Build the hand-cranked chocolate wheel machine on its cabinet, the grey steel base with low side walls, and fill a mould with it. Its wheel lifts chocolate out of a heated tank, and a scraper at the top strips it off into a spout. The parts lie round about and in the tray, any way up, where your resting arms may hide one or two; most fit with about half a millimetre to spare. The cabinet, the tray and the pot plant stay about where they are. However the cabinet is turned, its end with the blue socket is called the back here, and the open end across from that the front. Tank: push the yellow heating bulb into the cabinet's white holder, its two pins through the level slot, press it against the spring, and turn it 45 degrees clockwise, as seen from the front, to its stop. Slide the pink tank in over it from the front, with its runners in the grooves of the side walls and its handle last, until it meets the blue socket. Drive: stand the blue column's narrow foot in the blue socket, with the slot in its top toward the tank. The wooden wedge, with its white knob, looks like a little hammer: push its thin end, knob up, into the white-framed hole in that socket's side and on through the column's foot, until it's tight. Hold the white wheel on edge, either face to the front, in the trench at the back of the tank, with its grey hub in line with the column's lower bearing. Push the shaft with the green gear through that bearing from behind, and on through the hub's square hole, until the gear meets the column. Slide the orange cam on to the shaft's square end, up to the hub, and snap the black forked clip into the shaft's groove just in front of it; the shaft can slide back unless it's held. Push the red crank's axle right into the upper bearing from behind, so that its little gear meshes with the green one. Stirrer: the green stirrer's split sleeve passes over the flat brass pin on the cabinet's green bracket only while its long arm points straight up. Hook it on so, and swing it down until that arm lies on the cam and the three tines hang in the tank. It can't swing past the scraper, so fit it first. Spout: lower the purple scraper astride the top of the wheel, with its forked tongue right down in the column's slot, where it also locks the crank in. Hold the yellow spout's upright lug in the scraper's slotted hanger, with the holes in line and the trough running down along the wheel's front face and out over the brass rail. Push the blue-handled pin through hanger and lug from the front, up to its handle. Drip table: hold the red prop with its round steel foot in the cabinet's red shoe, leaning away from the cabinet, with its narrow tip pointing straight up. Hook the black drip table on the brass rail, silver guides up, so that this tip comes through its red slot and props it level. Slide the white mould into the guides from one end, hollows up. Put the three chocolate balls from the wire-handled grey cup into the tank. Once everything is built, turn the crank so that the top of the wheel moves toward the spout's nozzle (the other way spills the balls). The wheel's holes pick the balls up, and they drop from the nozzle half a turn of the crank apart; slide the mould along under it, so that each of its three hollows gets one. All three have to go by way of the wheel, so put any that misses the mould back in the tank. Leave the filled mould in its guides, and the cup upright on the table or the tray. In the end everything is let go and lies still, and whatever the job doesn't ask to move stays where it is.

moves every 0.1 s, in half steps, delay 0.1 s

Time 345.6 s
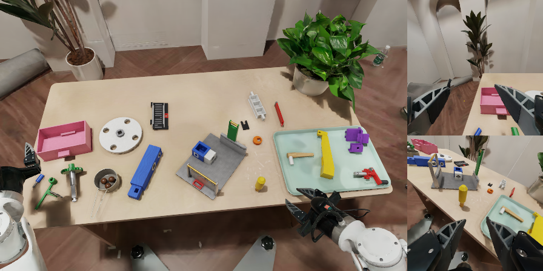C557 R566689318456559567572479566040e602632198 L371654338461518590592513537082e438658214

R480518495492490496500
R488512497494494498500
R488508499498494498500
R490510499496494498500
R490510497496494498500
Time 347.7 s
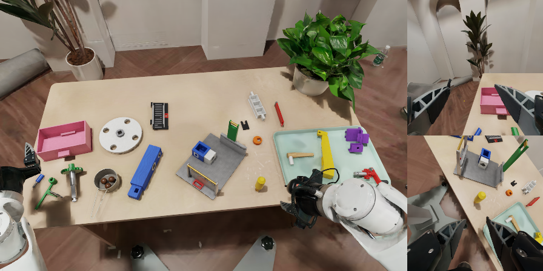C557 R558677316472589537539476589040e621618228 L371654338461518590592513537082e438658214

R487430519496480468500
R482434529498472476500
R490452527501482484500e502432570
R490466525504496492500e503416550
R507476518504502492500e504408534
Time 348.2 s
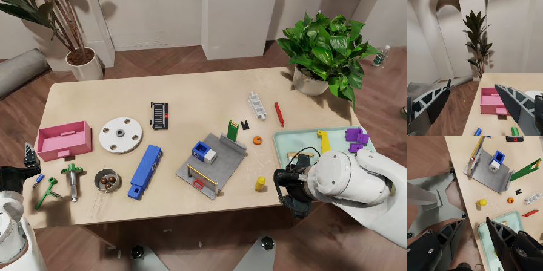C557 R553667316482595527518477596040e624605249 L371654338461518590592513537082e438658214

R513480517504506492500e502410528
R513480517505510490500e496402530
R497464524501502478500e460328588
R478460533496494466500e413282635
R479456547495490448500e366254662
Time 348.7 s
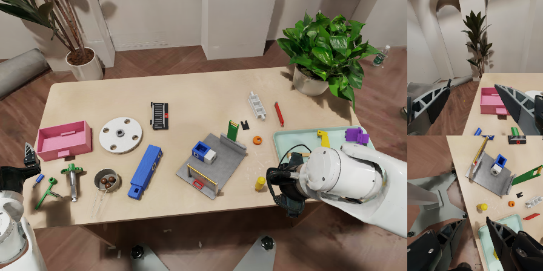C557 R547666316481595524516479597040e621591259 L371654338461518590592513537082e438658214

R498460562498488432500e323246663
R513466577501488424500e293268639
R505478578504484432500e289338601
R474502557501480450500e313420573
R472538524494478462500
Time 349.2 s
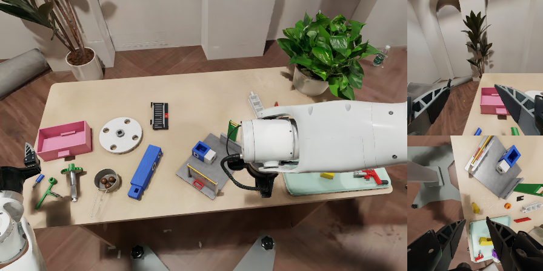C557 R539663326517597517496484599040e588557288 L371654338461518590592513537082e438658214

R483554509490482467500
R492540500491490479500
R498532500495490486500e421496509
R504534500495490484500e416494505
R508526506497490482500
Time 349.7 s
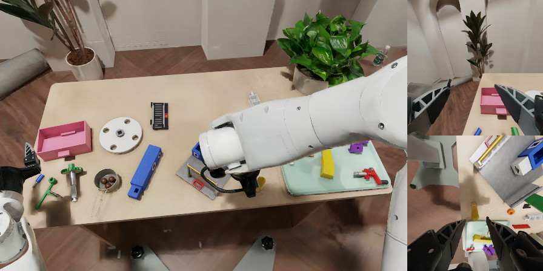C557 R537673328536592514482493598040e561556296 L371654338461518590592513537082e438658214

R504524502495492486500
R502516498497496492500e448498497
R500514498498496494500e446492491
R506510506500494492500
R504512504499496492500
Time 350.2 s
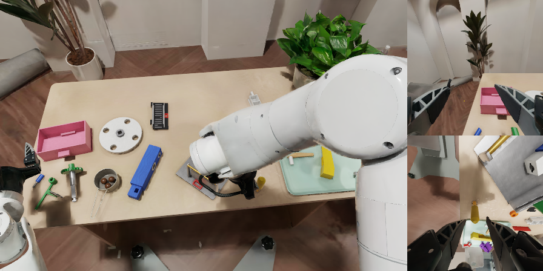C557 R538678328543589513476497597040e547556296 L371654338461518590592513537082e438658214

R504516498497496492500e452506493
R504518498497496492500e446506491
R504508504500496492500
hold
R500502496
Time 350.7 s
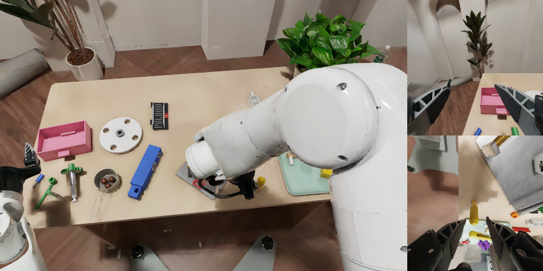C557 R538680329548587513473500596040e539558295 L371654338461518590592513537082e438658214

hold
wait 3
R506518502500508500500
R514532507500516500500
R510524505500512500500
R510522503500508500500e488516503
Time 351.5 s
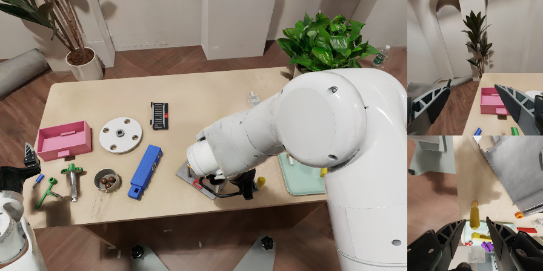C557 R540684329549586510480500598040e539561297 L371654338461518590592513537082e438658214

R510524505500508500500e486516503
R512522507500508498500
R508518502500506500500
R506512500
R506510502
